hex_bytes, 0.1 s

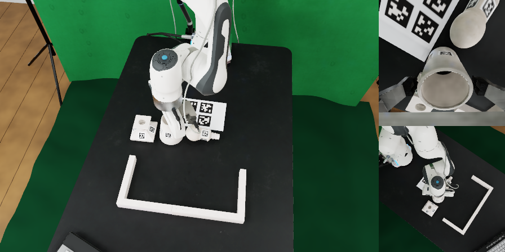R -65 853 599, 0 100 0, 40 0 -92, 79. Camera 941, 0 83 56, 100 0 0

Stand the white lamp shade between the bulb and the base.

8077FD7EB801807806000
